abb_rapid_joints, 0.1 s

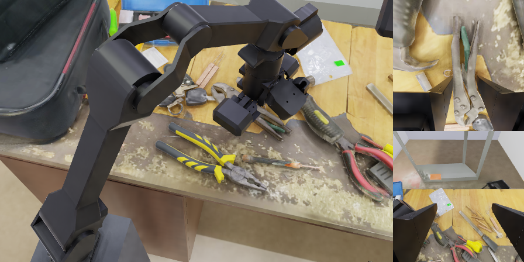R joints 0 70 74 -44 1 0, 354 -229 287, 77 -1 -64, -1 -100 0, 86. L joints -37 123 90 -57 -1 80, 322 -7 15, 0 1 -100, -89 45 0, 37. Camera -118 -2 717, 47 11 -88, 23 -97 0
T_ROB_R: MoveAbsJ [0.4,70.2,74.0,-43.9,0.8,0.4], vmax, fine, tool0;
T_ROB_R: g_MoveTo 86.0;
T_ROB_L: MoveAbsJ [-36.7,122.7,89.6,-57.0,-0.5,79.8], vmax, fine, tool0;
T_ROB_L: g_MoveTo 36.7;

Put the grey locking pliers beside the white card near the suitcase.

T_ROB_L: MoveAbsJ [-36.7,122.8,89.5,-56.9,-0.5,79.7], vmax, fine, tool0;
T_ROB_L: g_MoveTo 0.0;
